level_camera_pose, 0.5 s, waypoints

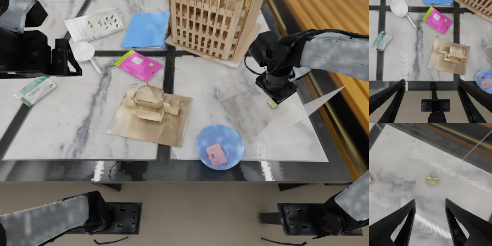R 310 449 377, 40 87 29, 52 5 -86, 58. L -279 250 269, 1 89 45, 100 -2 3, 98. Camera 556, 0 87 50, 100 0 0
R577612344540587529552505414058 L430563317501589545600498503098

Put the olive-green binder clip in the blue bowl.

R584625347542587525554498416058 L430562317501589545600498503098
